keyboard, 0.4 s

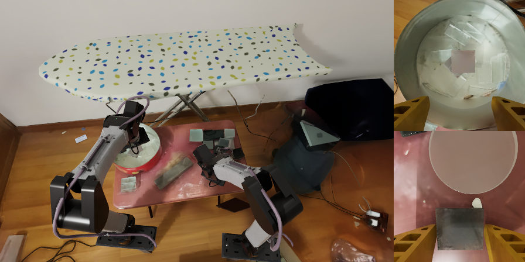R 102 855 360, 16 93 32, 89 0 -45, 48. L -241 719 437, -21 92 34, 86 1 51, 63. Camera 868, 2 82 57, 100 -2 0

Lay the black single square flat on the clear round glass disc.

R> r34 w14 i5 j3 x3 L> x1
